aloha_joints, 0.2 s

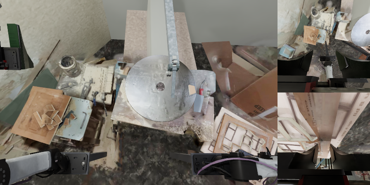R joints -90 173 68 18 2 24, 4 -571 74, -4 -6 -100, -91 41 1, 41. L joints 11 85 111 -87 6 10, 275 352 733, 49 0 -87, -2 -100 -1, 87. Camera 61 16 1135, 31 -1 -95, 1 -100 1
[0.194, 1.485, 1.939, -1.523, 0.099, 0.183, 1.00, -1.578, 3.021, 1.194, 0.319, 0.041, 0.412, 0.47]

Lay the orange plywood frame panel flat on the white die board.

[0.194, 1.485, 1.939, -1.523, 0.099, 0.183, 1.00, -1.577, 3.021, 1.188, 0.323, 0.042, 0.413, 0.72]
